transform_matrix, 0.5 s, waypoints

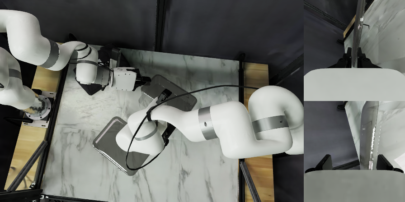R 55 -62 218, 74 -40 -54, -47 26 -84, 85. L 150 20 155, 15 -94 -29, -58 16 -80, 10. Camera -250 -28 1153, 30 2 -95, 11 -99 2
right matrix: -0.481 -0.475 0.737 0.055 -0.877 0.263 -0.403 -0.062 -0.002 -0.840 -0.543 0.218; gripper: 0.085
left matrix: -0.804 -0.577 0.148 0.150 -0.287 0.159 -0.945 0.020 0.521 -0.801 -0.293 0.155; gripper: 0.010

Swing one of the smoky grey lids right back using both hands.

right matrix: -0.476 -0.457 0.751 0.047 -0.879 0.248 -0.407 -0.057 -0.001 -0.854 -0.520 0.210; gripper: 0.065
left matrix: -0.804 -0.577 0.148 0.150 -0.287 0.158 -0.945 0.019 0.521 -0.802 -0.292 0.155; gripper: 0.000
